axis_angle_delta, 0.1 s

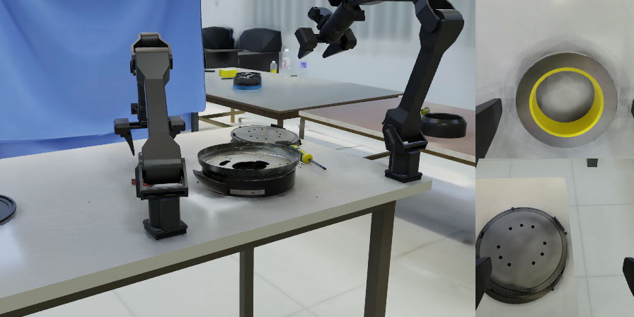R 354 -301 273, 74 3 -67, 2 -100 -2, 86. L 472 158 25, 11 -2 -99, -25 -97 -1, 86. Camera -805 625 385, 83 -48 -28, -50 -86 0

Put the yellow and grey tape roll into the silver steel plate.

left position: 0.1 0.0 -0.4; rotation: 0.29 0.31 0.91 0.4
